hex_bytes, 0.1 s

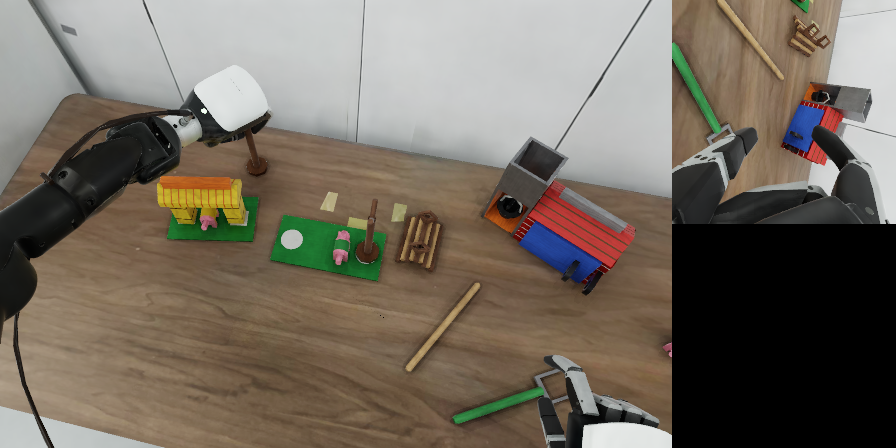R 248 592 107, -3 65 76, 0 -76 65, 46, tips -10 121 180, -8 189 174, -12 129 110, -34 125 105, -51 127 109. L -152 658 538, -5 97 25, 90 -6 43, 11, tips 50 141 168, 46 173 161, 41 132 105, 62 129 97, 78 128 96. Camera 764, 0 88 48, 100 0 0

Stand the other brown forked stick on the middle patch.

8008008008008008008178008008008008008008008008008008008008008008008107FF7E3800800800FFF800800800800800800800800800800800800800800800
